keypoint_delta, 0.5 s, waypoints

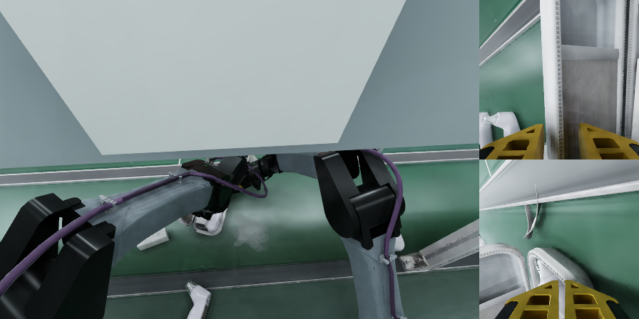R -31 604 413, -76 64 7, 63 76 -14, 0. L -143 531 307, -53 73 42, 75 64 -17, 20. Camera 632, 0 77 64, 100 0 0

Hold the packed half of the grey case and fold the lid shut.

R499503499504505499504504498 L519479493592530480569557485
